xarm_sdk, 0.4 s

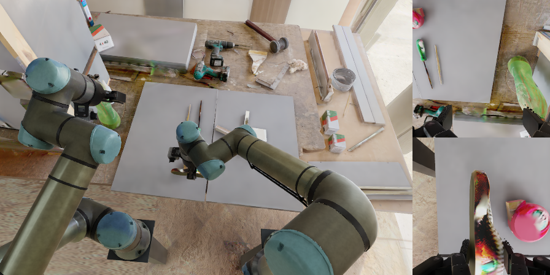R 270 73 192, -1 -4 -100, 100 -5 0, 43. L 375 365 505, 50 -1 -86, -1 100 -2, 88. Camera -127 18 1151, 51 1 -86, 7 -100 2
right.set_servo_cartesian([270.2, 73.0, 191.5, -179.8, 2.6, 87.3])
right.set_gripper_position(420)
left.set_servo_cartesian([375.0, 365.3, 504.9, -178.7, 30.2, -178.8])
left.set_gripper_position(850)

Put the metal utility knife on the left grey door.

right.set_servo_cartesian([238.6, 121.3, 127.8, -179.8, 3.9, 87.3])
right.set_gripper_position(35)
